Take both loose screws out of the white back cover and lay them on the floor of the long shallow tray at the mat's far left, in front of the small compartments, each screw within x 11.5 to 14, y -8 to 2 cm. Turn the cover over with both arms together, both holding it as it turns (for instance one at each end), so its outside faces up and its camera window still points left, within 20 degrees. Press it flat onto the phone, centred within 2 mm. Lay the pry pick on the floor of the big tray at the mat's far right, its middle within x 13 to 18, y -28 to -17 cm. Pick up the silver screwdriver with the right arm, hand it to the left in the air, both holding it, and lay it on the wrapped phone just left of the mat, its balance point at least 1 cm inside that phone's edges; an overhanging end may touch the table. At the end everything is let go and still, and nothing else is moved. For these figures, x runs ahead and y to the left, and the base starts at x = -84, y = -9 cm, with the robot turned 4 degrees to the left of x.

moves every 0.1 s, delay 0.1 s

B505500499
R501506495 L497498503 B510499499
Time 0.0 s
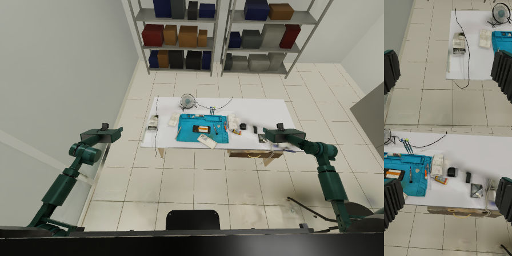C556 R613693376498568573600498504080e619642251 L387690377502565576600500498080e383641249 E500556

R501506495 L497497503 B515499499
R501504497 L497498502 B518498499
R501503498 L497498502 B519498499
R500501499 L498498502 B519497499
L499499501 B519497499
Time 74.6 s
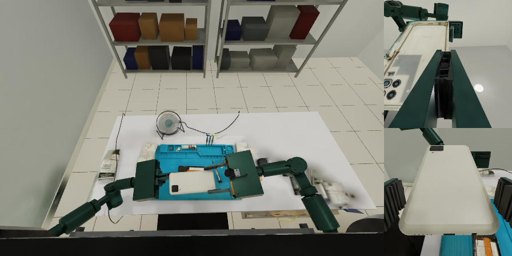C556 R517644289404527492491499600078e613637231 L490650296595471507492498600001e391637236 E500556

L500500500500500500527
L500500500500500500519
L501500500500500500507
hold
hold
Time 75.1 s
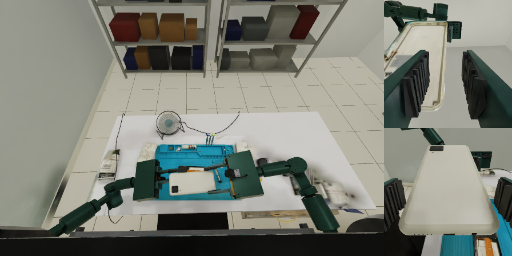C556 R517644288404527491491499600078e613637231 L490650296595471508492498600027e391637236 E500556

hold
L500504500
L500508500
L498508500
L497507500
L493505499
L489502499
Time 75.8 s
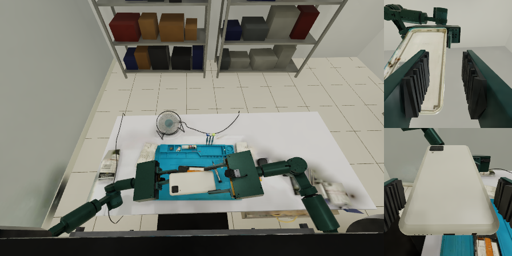C556 R517644288404527491491499600078e613637231 L489653296595471508491498600027e391637237 E500556

L487501499
L486501499
L490500499
L490500499499501500500
L487501500498501500500
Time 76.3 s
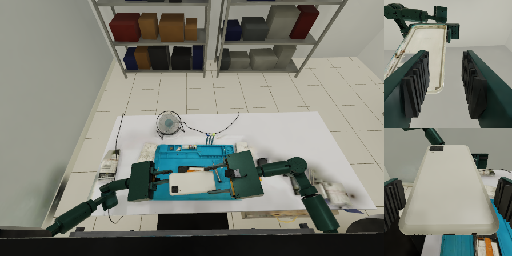C556 R517644288404527491491499600078e613637231 L483653296595471508492498600027e387637237 E500556

R501505504 L488501501494500500500
R503509508500501500500 L492501501491500499500
R503510509 L494502502489500498500
R503510509499501500500 L497502504487500499500
R502507506 L499501502492500499500
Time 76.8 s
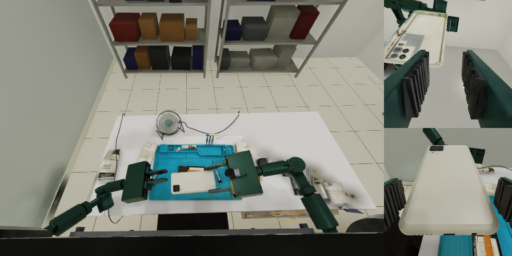C556 R519648290404527492491499600078e614637232 L478653297595471511492514599027e385636235 E500556

R503507506 L500502503490500499500
R503509508500501500500 L500503505485500499500
R502507506 L500502503489500499500
R502506506 L500502502489500499500
R503509508500501500500 L501503504485500498500
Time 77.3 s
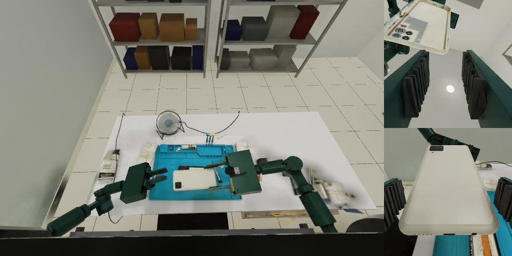C556 R520651293404527493492500600078e614637233 L477654299594472517493534594027e384636233 E500556

R503507507 L501502503489500499500
R502506506 L500502503489500499500
R503509508499501499500 L500503504485500498500
R502507506 L500502503489500499500
R502506506 L501502503490500499500
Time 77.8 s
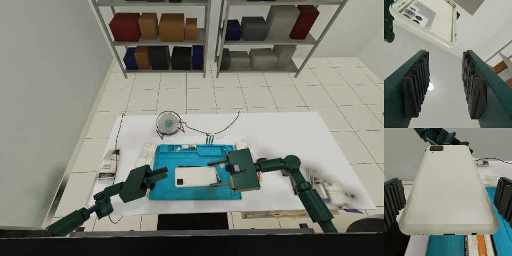C556 R521655297404528494494501600078e614638236 L478656301594474524495556583027e383636231 E500556

R503509508 L501503504485500498500
R502507506 L500502503489500499500
R502506507500501500500 L500502503489500499500
R503509509 L500503504485500499500
R502507506 L501502503490500499500
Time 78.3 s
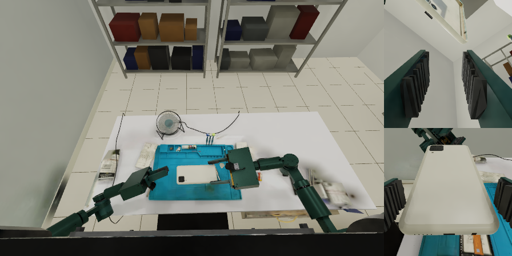C556 R522659301404528495495501600078e614638238 L478657303593477529497574567027e382635228 E500556

R502506506500501500500 L500503503489500499500
R503509508 L500504504484500499500
R503507506 L500503502490500500500
R503506506499501500500 L500504503490500500540
R503509509 L501505504485500499540
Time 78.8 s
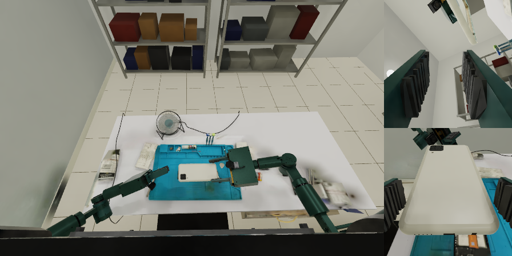C556 R524663304404528496496502600078e614638241 L478658305593484534499588547036e380634227 E500556

R502507506 L501504502489500499540
R502506506500501499500 L500505503489500500532
R503509508 L500506504485501500520
R502506507 L500504503490500500509
R502506507 L500505503489500500500
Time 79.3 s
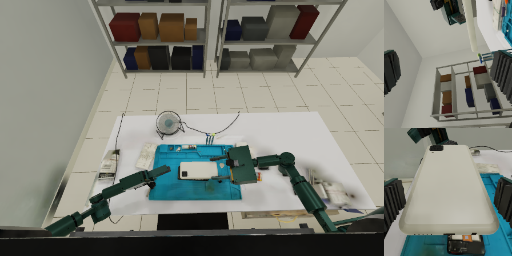C556 R525667307404529497497503600078e614638243 L478660306593490536500596527079e377633226 E500556

R503509508499501500500 L501507503484500500500
R502507506 L500505503490500500500
R502507506 L500505503490501500500
R503509509 L501507504485501500500
R502506507 L500505503490500501500
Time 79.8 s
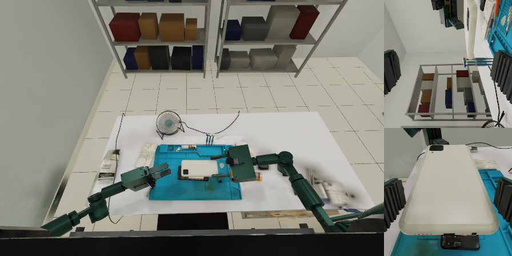C556 R526672312404529497498504600078e614638246 L479664308593500536500600500079e373632228 E500556

R502506506500501500500 L500505503489500501500
R503508508 L500507504484500500500
R502506506 L500505503490500500500
R502506507500501500500 L500506503490500501500
R503509509 L501507504485500501500
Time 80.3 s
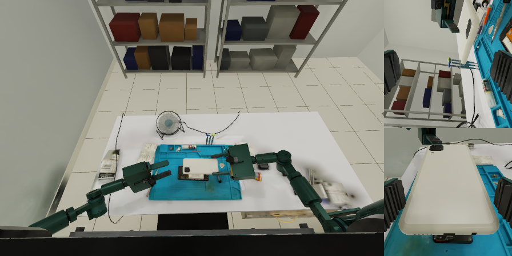C556 R527675314404529498499504600078e613638249 L479667309593507536500598480079e368631232 E500556

R502506506 L500505503490500500500
R502506507500501499500 L500506503490501500500
R503509509 L500508504485501501500
R502507506 L499505504490500501500
R502506506499501500500 L500505503490500501500
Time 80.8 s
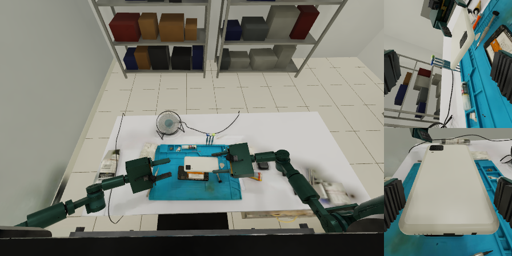C556 R529679318405530499501504600078e613638253 L479670311593516532499591458079e363630240 E500556

R503509508 L501508503485500502500
R502506506 L500506502490500501500
R502506507 L500506503489499501500
R503509509500501500500 L501508504484499502500
R502506506 L500505504490500502500
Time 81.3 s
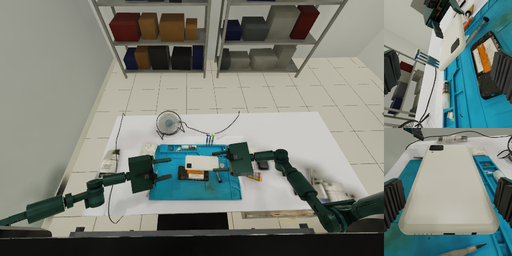C556 R530683321405530500502505600078e612638257 L479674311593525527498577437079e359628249 E500556

R501506504 L499506503490500502500
R501509506500501500500 L500509503484499503500
R501509505 L500510505483499504500
R500507503 L500509505484499504500
R499504502 L500505504491500502500
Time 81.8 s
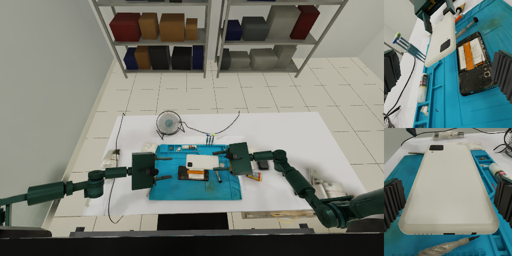C556 R531687324405531501503505600078e612637260 L479678313591536520495557418079e355623263 E500556

R498504501 L500505503491500502500
R498505500 L500507502488499503500
R498504500 L500506503490499503500
R498503499 L500506503490500502500
R498503499 L500506503490500502500
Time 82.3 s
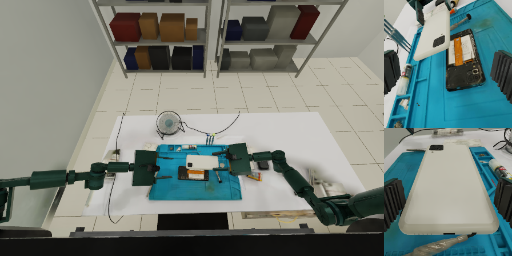C556 R530690324405531502504505600078e611637261 L479681314589544513494539408079e354618276 E500556

R497503499 L500505503491499502500
R497502499499501500500 L501504502493499502500
R498502499 L501504502493500502500
R498503498 L500503502493500501500
R498502498 L500503502494500501500
